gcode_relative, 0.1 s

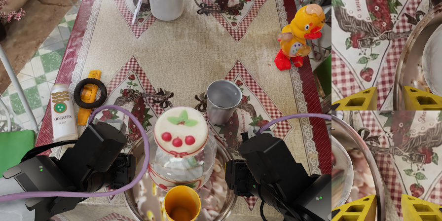R 183 -126 58, 52 23 -82, 12 -97 -20, 25. L 180 132 61, 49 -22 -84, -9 -98 20, 26. Camera -34 10 657, 51 5 -86, 6 -100 -2

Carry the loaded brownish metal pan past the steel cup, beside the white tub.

T1 G91 G1 X-0.5 Y0.8 Z-3.5 A0.0 B0.0 C0.0 S25.2
T2 G91 G1 X-0.3 Y-0.6 Z-3.8 A0.0 B0.0 C0.0 S25.3
